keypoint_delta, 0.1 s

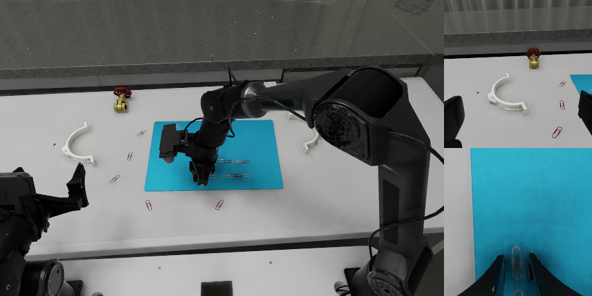R -57 580 409, -20 98 -2, -2 1 100, 16. L -313 446 316, -8 19 98, 100 4 7, 100. Camera 596, 0 76 64, 100 0 0

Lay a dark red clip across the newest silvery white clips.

R489481493499500490504501511 L500500500
